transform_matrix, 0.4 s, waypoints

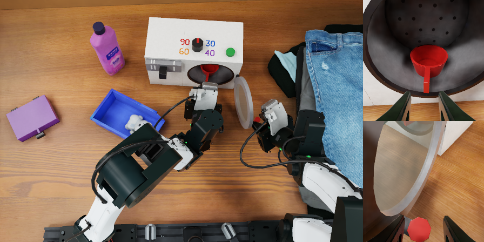R 311 -194 66, 68 44 -59, 54 -84 0, 34. L 407 -48 69, 95 -14 -26, -14 -99 1, 25. Camera 28 28 894, 33 -1 -95, -2 -100 0
right matrix: 0.499 0.536 0.681 0.311 0.313 -0.844 0.436 -0.194 0.808 -0.004 -0.589 0.066; gripper: 0.034
left matrix: 0.262 -0.142 0.955 0.407 -0.031 -0.990 -0.139 -0.048 0.965 0.007 -0.264 0.069; gripper: 0.025

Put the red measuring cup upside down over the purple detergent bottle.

right matrix: 0.499 0.535 0.682 0.311 0.313 -0.845 0.434 -0.194 0.808 -0.003 -0.589 0.065
left matrix: 0.243 -0.090 0.966 0.412 -0.039 -0.996 -0.083 -0.053 0.969 -0.017 -0.246 0.045; gripper: 0.026
